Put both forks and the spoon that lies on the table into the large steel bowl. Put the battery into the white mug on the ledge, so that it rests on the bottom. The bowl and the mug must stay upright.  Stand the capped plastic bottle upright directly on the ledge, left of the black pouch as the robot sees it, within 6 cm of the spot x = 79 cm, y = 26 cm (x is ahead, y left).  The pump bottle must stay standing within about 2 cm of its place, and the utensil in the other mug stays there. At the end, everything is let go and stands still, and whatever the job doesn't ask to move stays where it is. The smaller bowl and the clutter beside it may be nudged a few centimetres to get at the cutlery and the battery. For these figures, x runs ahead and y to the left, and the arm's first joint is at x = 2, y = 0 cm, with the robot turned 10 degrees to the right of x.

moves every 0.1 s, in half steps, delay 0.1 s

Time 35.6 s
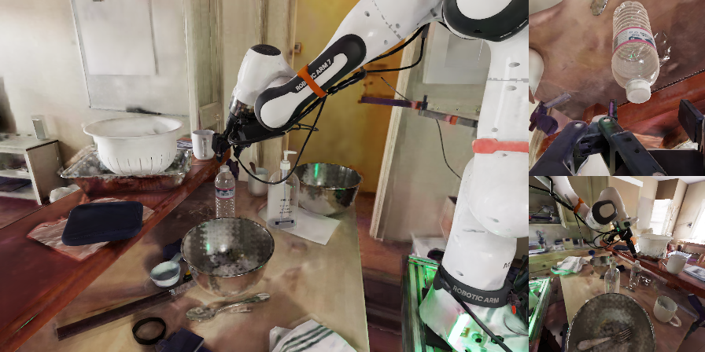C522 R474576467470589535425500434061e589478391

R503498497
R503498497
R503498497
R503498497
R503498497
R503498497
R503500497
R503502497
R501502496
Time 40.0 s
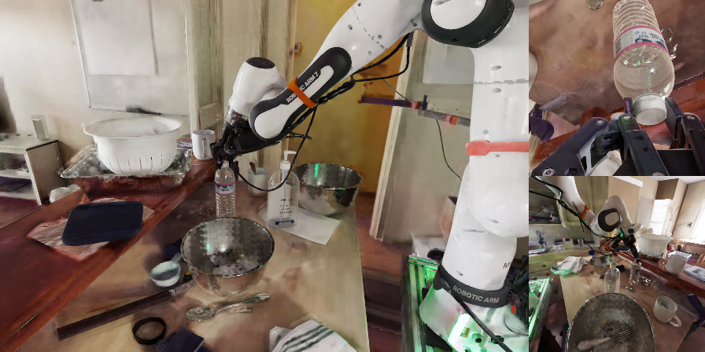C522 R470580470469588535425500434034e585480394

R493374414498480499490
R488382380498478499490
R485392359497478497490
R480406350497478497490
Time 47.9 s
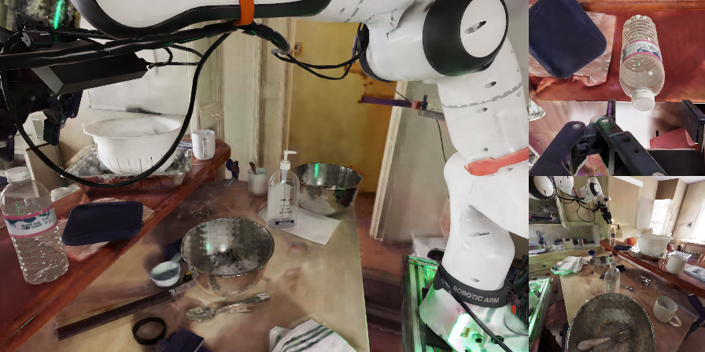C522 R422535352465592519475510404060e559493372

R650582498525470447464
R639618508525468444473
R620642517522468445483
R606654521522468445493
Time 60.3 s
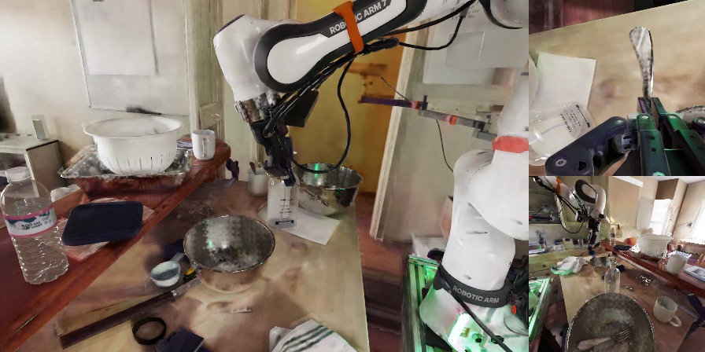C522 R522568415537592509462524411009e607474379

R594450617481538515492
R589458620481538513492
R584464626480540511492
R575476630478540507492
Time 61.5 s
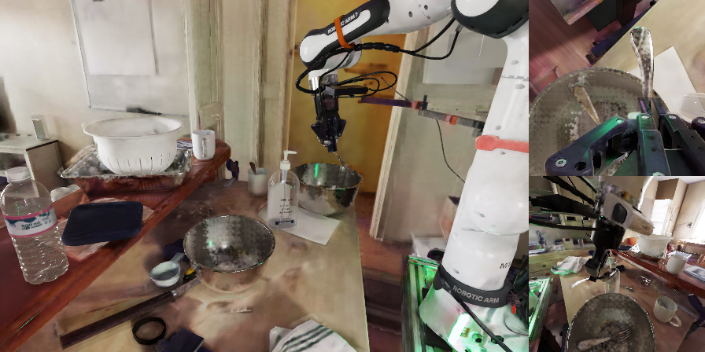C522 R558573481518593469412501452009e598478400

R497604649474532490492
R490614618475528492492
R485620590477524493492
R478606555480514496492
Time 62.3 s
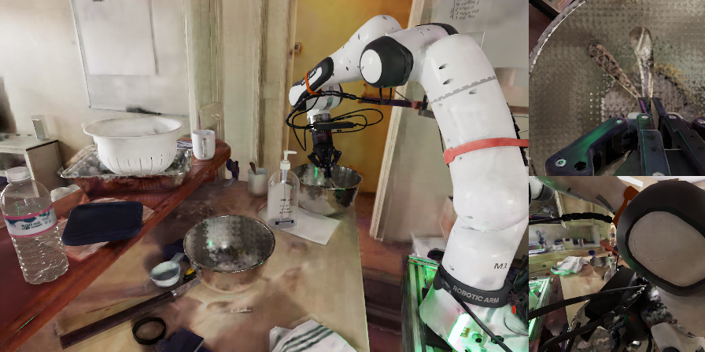C522 R562604501516587453404503473009e579499426

R471504509498498506492
R474498509498498506492
R474496509498498506492
R474496509498498506492
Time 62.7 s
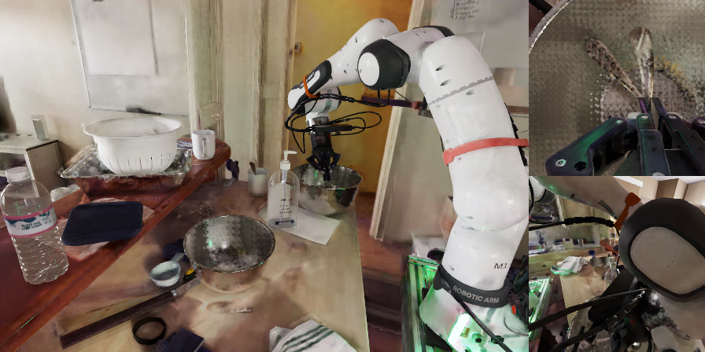C522 R561605501516587453404503473009e578500427

R473498506498498506492
R479498506496498505492
R487500502
R496500499
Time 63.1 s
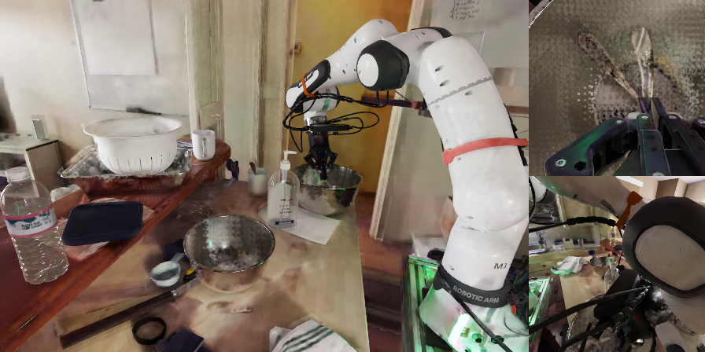C522 R558605502514587453404501472009e578501428

hold
hold
R501496498
R500496497
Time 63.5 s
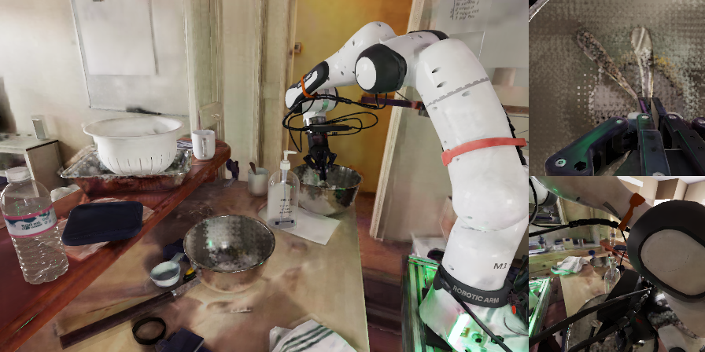C522 R558605502514586452404500472009e577502429

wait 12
R501514496
R501530496
R501544496
R501556498
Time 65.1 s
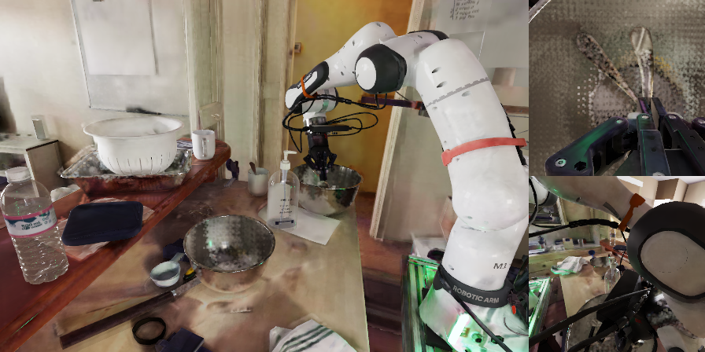C522 R558606501515586451404500472009e577502429

R500554503
R499546507
R499532510503500503522
R498522511503500503522
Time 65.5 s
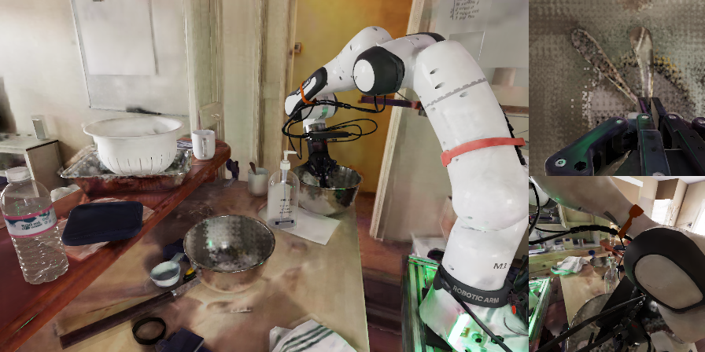C522 R558612500515585450404500472009e577503429

R499516510503500503521
R501514511504498501512
R501514511
R501514511
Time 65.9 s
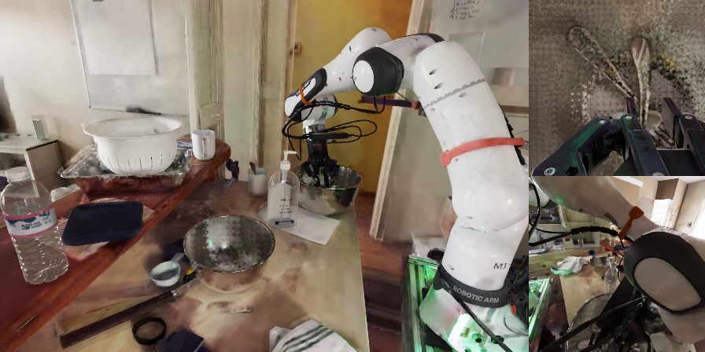C522 R558612501514586451404500472031e576503430

R502512507
R502510504
R500508503
hold
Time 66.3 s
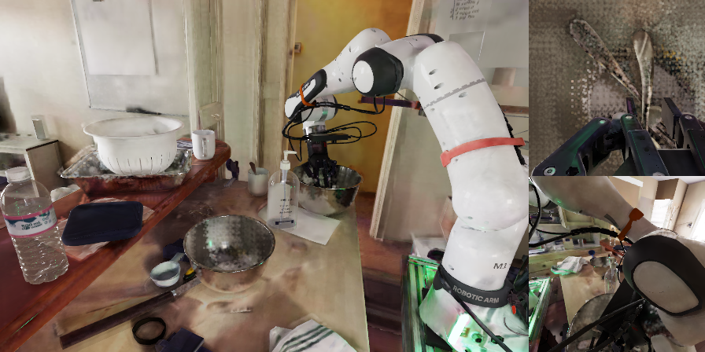C522 R558614502514586452404500472031e576504430

hold
hold
R500474500
R500452500
R493402499
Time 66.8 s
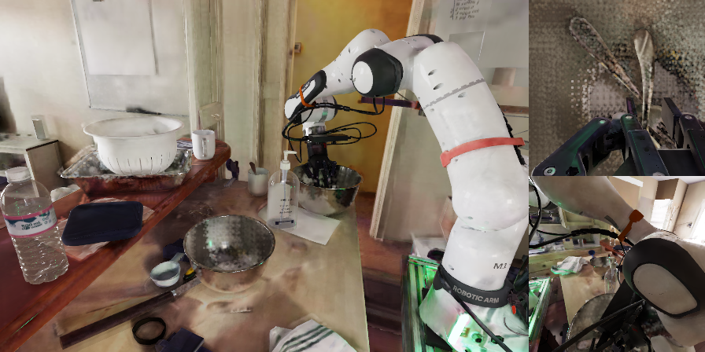C522 R558614502514587452404500471031e577503429

R487358494501500498500
R446346477507500495500
R410354464511500491500
R370396445512500486512
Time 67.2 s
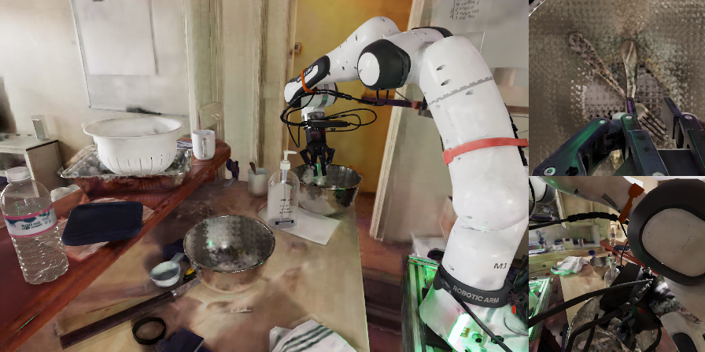C522 R548594500512589455404498471032e577499424

R345436434512498484512
R339482432510498482509
R344510435510500482500
R353536441510500482500
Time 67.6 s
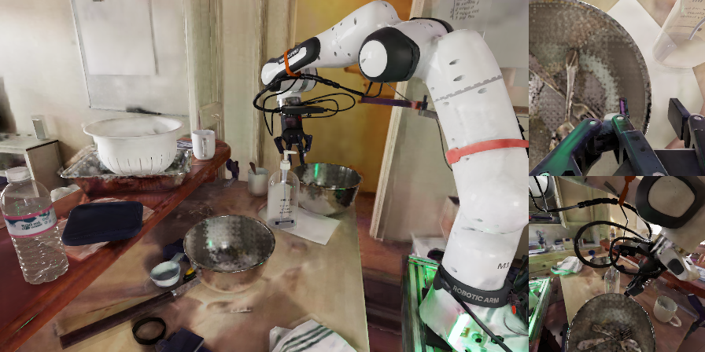C522 R525589490515590459405502469043e572497419

R355554450512502484500
R360572447513502485500
R361584443515502486500
R376596432516502488500
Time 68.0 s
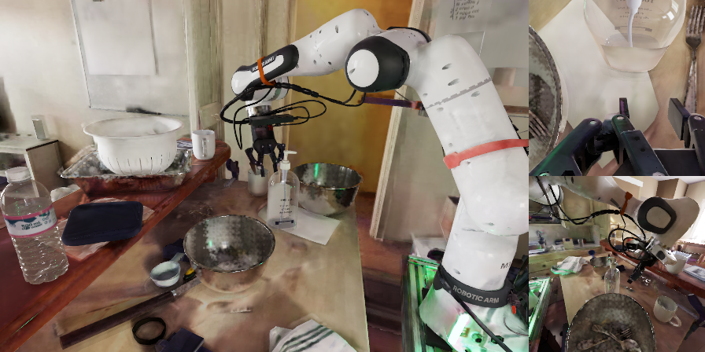C522 R503598479520591464405508468043e563502416

R390604422516502488500
R423604427515502489500
R452600434512502489500
R486584456509504492500
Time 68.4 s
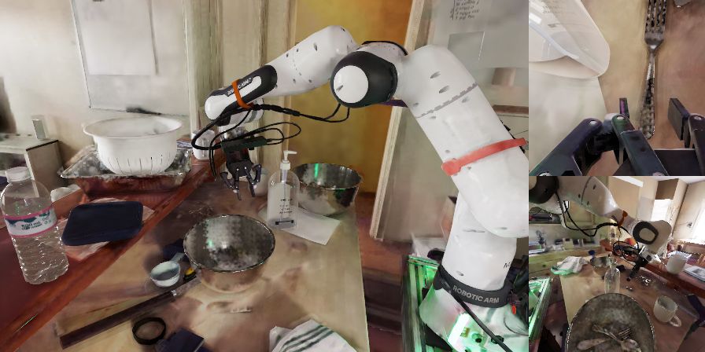C522 R487615466524592470406514468043e555508413

R505566473505504494500
R515536489504504495500
R514512496504504495500
R508498499503504497500
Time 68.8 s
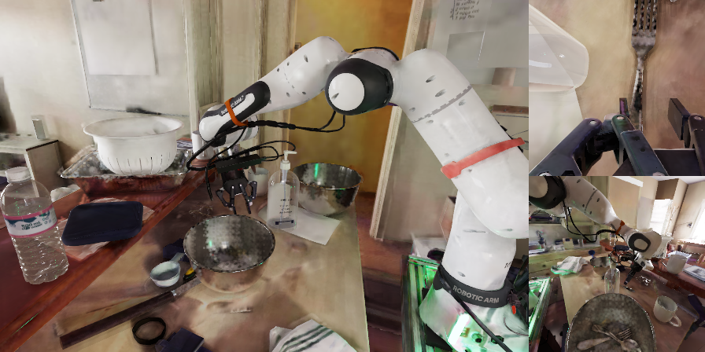C522 R487624463525592471406515468043e552511411

R506494500
R506494500
R506494500
R506494500
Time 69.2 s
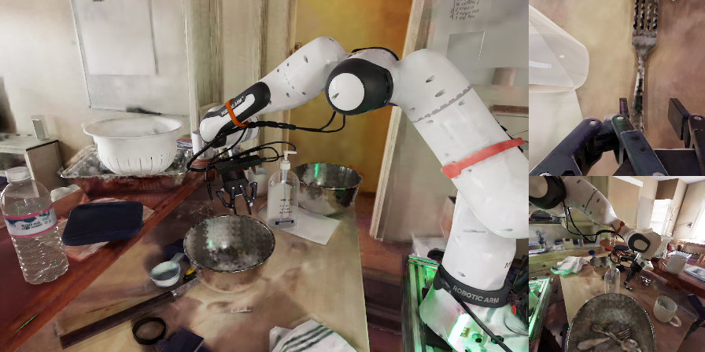C522 R487624463525592471406516469043e552511411

R506494500
R506494500
R507494498
R507496498
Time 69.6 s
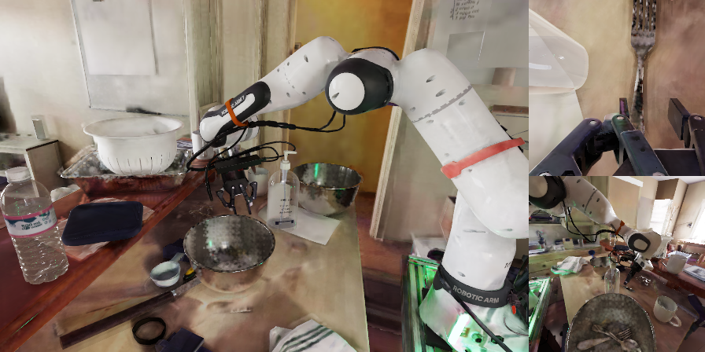C522 R487623463525592471406516470043e552510411

R507498498
R504498498
hold
hold
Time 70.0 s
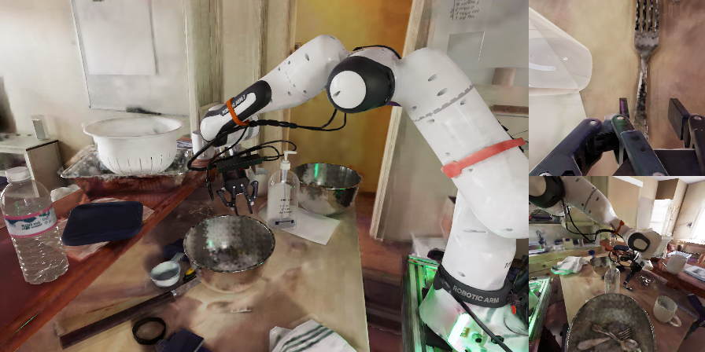C522 R488623463526592471406517470043e553510411

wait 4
R504516495500504500500
R508530488500510500500
R509538487500508500500
R508540485502506501500
R502532486
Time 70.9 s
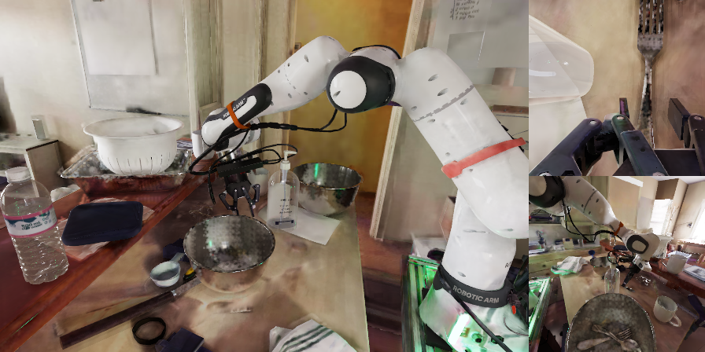C522 R490627462526592471406519473043e553510410

R499528489
R498520490
R495516493
R494510495499502504488
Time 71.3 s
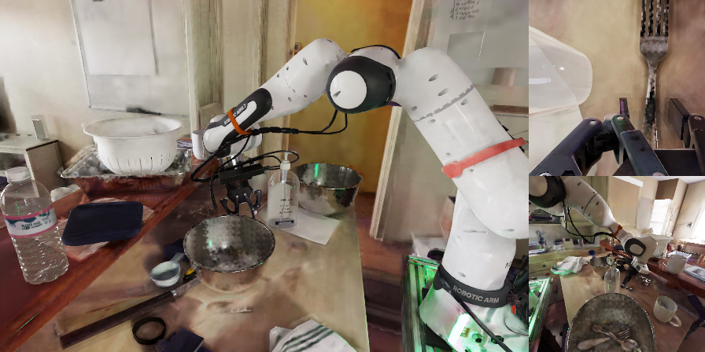C522 R491630460527592472406519473043e552510410

R493508496499502504488
R491504498497502503491
R490504496
R490504496
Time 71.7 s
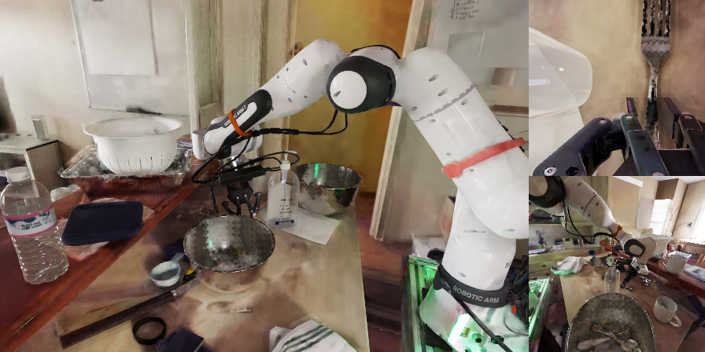C522 R491631460527592472406519473030e552510410

R490504496
R490504496
R491504498
R493504499
R494504500
R496506502
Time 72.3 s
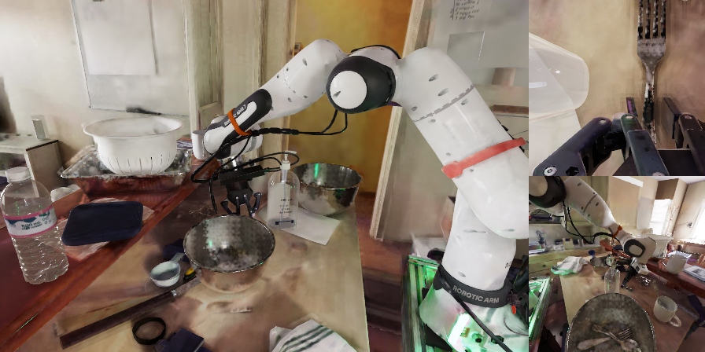C522 R491631459525592471405518474030e552510410

R497510503
R497510503500500503470
R497508503499500502470
R500506503499500502473
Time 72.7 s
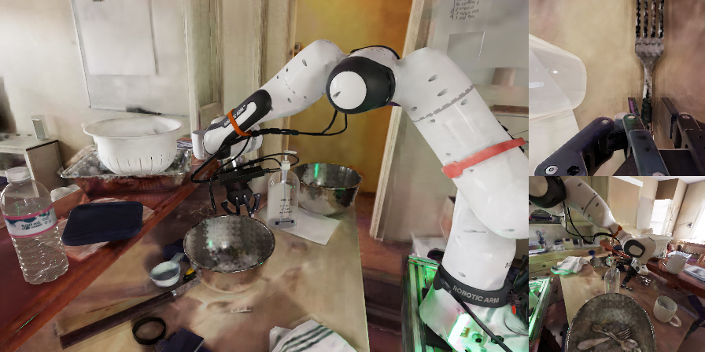C522 R490631460525592471405517474018e552510410

R500504503500498500483
R500504503500498500490
R500504503500498500490
R500504503500498500490
R500504503
R500504503
R500504503
R500504503
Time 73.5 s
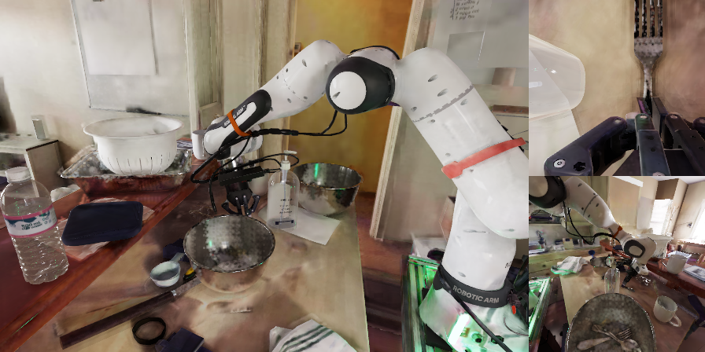C522 R490631460525592471405517474011e552510410

R495482509
R490462515
R483424525506506500490
R479390530507514498490
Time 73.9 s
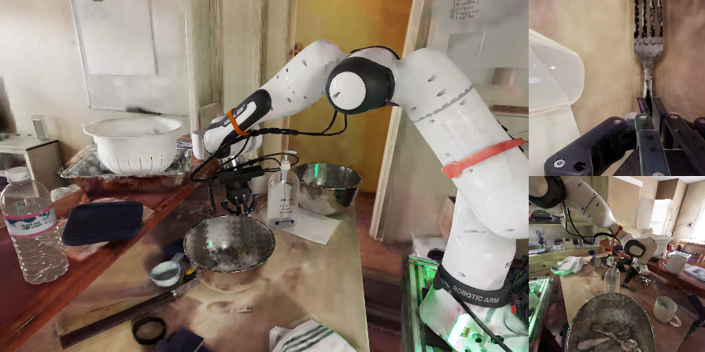C522 R489629461523593471405516474011e553509410

R490346533515530498490
R502312534524542497490
R528296538530554497490
R549292538532560496490
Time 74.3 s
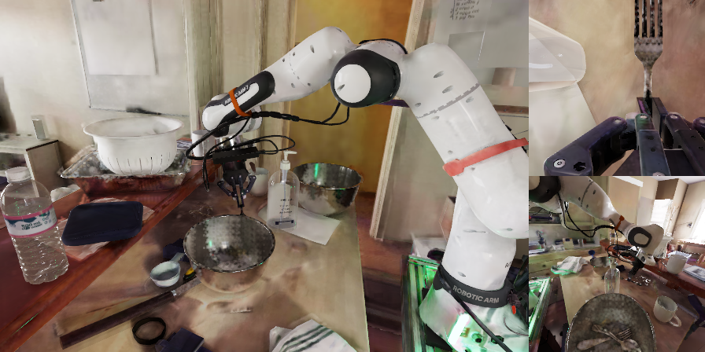C522 R485610470517596477402515491011e557504409

R573308548531564498490
R590330558528566501490
R612358569524564503490
R627382579523560504490
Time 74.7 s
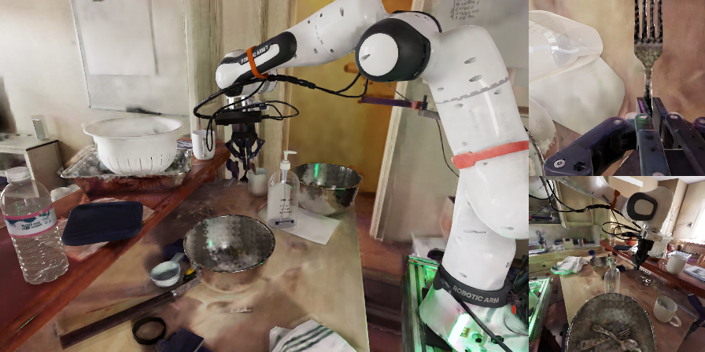C522 R493583483509599489404512524011e567493405

R646412577520554504490
R658436571518548507490
R672468552513540506490
R682490534509534508490
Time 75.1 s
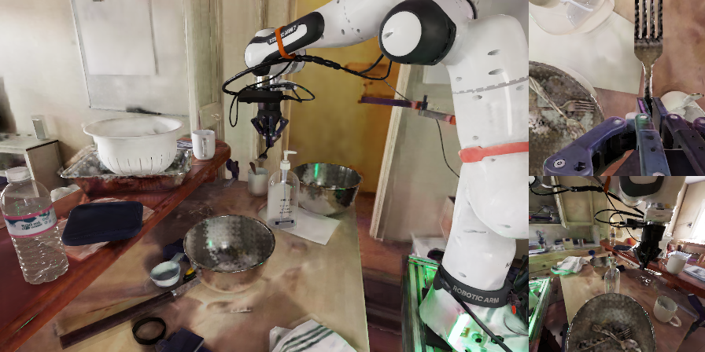C522 R513572499505600498412506547011e579485403

R688514513508526507490
R687530499505520507490
R679552484502514507490
R670568476500508506490
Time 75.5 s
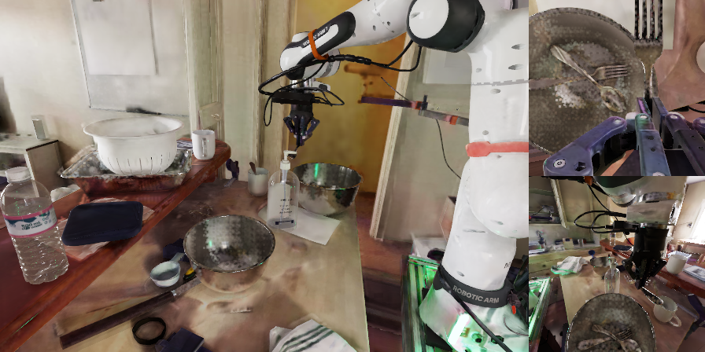C522 R541576506504600501418502557011e591480402

R638594469500504506490
R608614467
R563626467
R529630470
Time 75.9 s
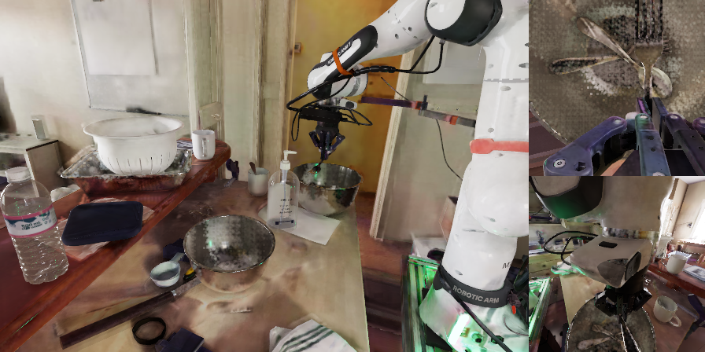C522 R560591506503600502419501559011e596479401

R505616476
R499604483
R498580487
R498560490
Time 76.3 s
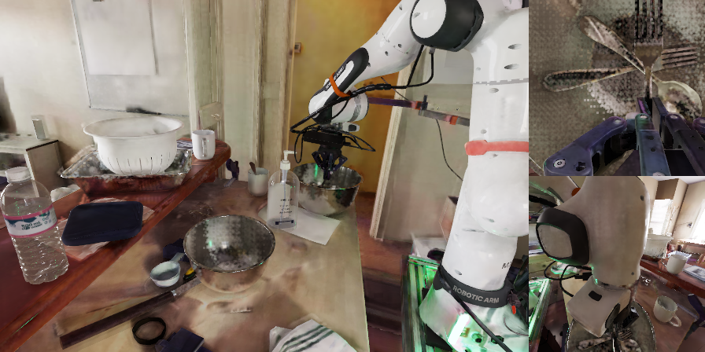C522 R561608504503600502419501559011e591481405

R499534492
R498514490
R498500490
R496494489498502506490
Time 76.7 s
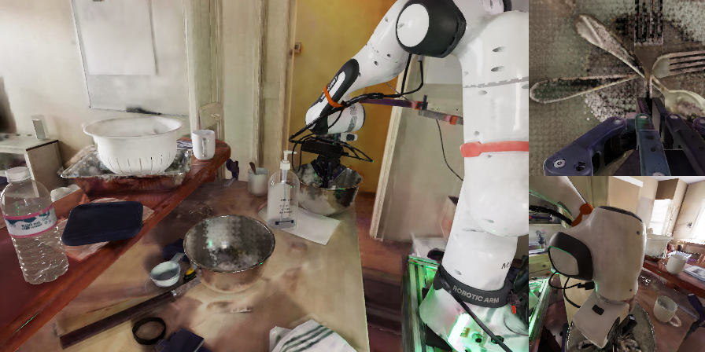C522 R561613504504600502419502558011e587483407

R496494489498502506490
R496494489
R496492489
R499492489
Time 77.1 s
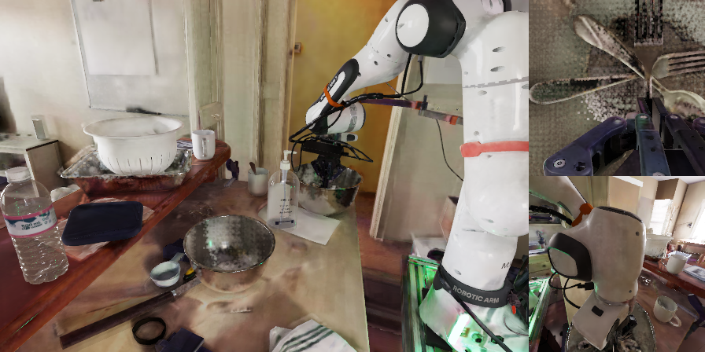C522 R561613504502600502419501559011e588483407

R499494489
R499494489
R501496490
R501498493
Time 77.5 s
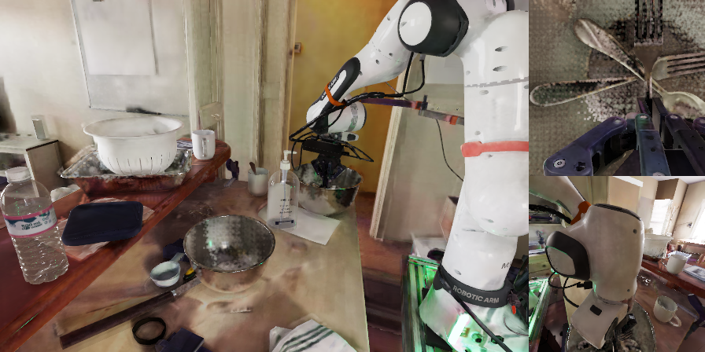C522 R561612503501600502419500559011e589482406

hold
hold
hold
hold
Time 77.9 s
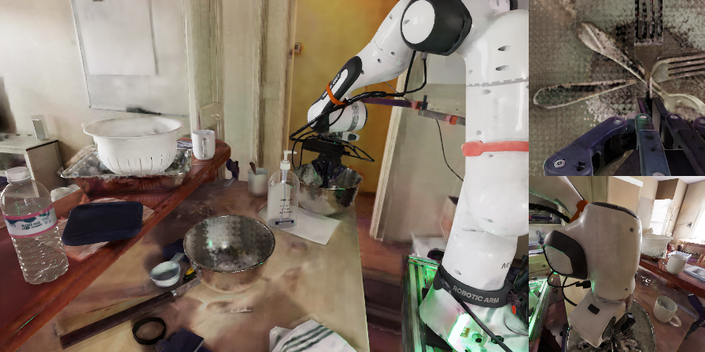C522 R561612502500600501419500559011e589482406

hold
R502502501501500498520
R500500503501500498520
R500500503501500498519
R500500503501500498510
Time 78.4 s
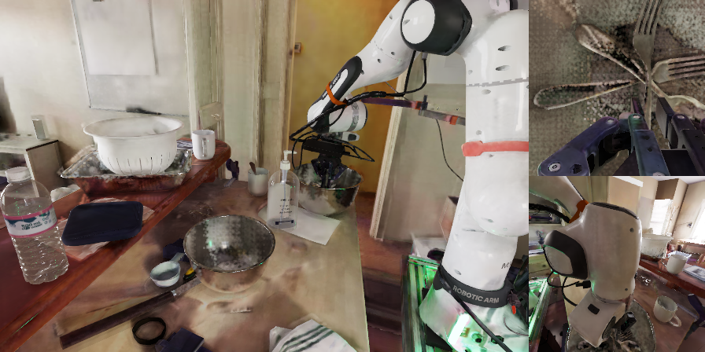C522 R561612502501600501419500559029e589482406

hold
hold
hold
hold
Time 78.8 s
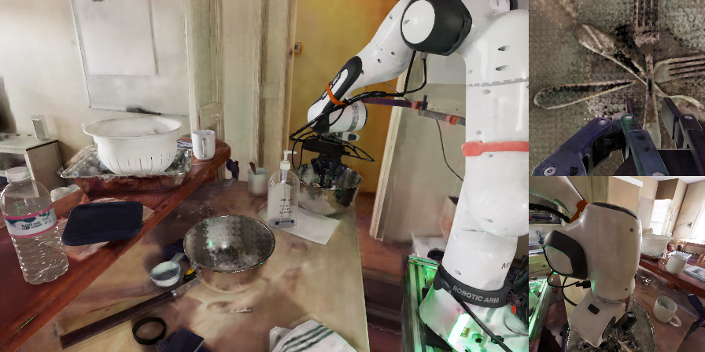C522 R561612502501600501419500559031e589482406

hold
hold
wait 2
R500482503
R499464502
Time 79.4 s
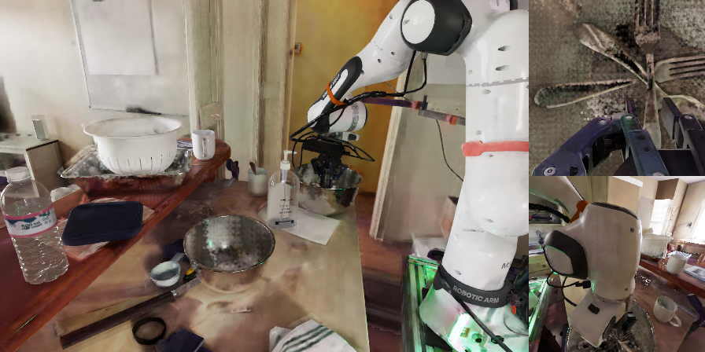C522 R561612502501600502419500559031e590482405

R499426502
R498394499
R500360494
R502338491
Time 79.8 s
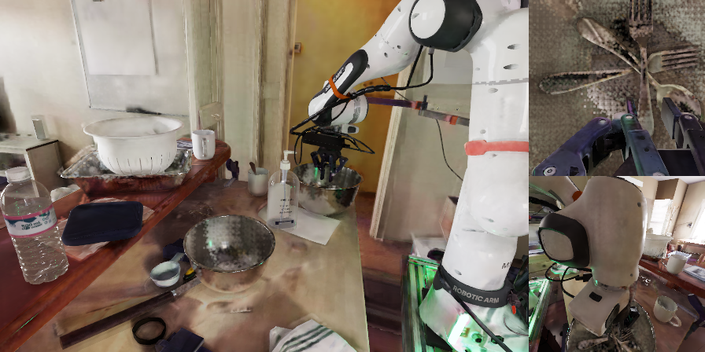C522 R561601504502600503419500558031e595479402

R502334489
R502340489
R502364489496502502540
R501386490497502500540
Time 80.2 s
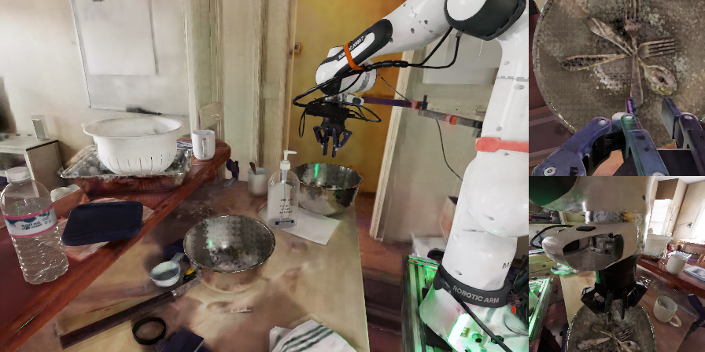C522 R561577504501600503419499559033e605476396

R499416492496502499540
R497438492496502499540
R495464493497500497537
R497482495497500497528
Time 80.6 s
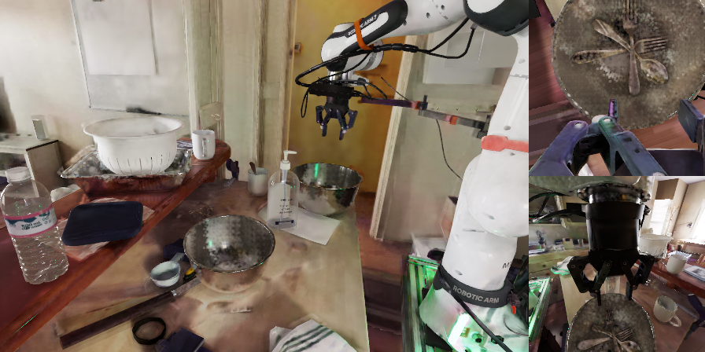C522 R561565503500600503419498559070e609475394

R495494493497500497519
R495498493497500497510
R495498493
R495498493
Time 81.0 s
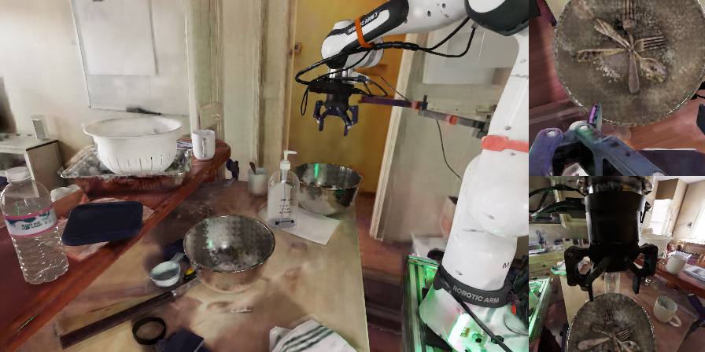C522 R561565503500600503419499559088e609475393

R497498495
hold
hold
hold
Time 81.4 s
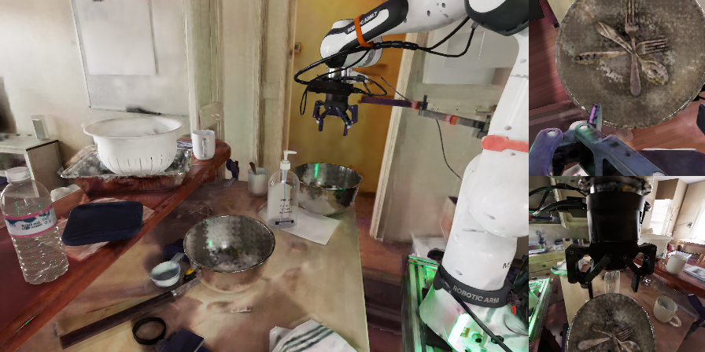C522 R561565502501600502419500559088e609475393

hold
hold
hold
hold
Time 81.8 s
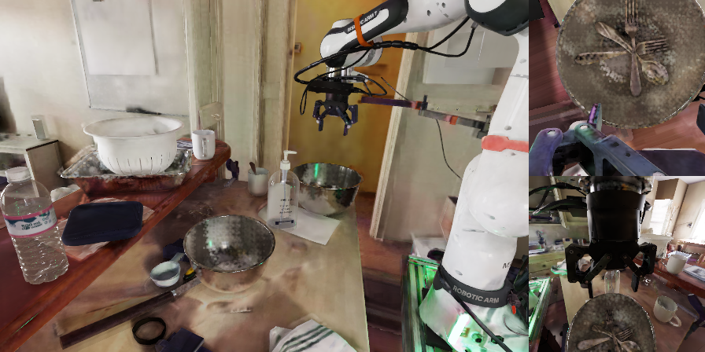C522 R561565502501600502419500559088e609475393

hold
hold
hold
hold
